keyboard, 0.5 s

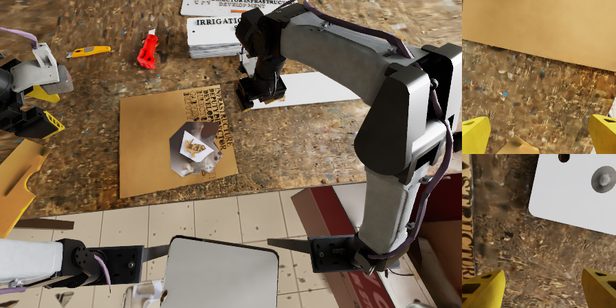R 83 488 348, -5 100 6, 93 2 38, 57. L -355 372 236, 22 97 9, 41 -1 -91, 74. Camera 564, 2 93 37, 100 -2 0

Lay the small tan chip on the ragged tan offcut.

R> d64 r2 w41 i2 e27 x13
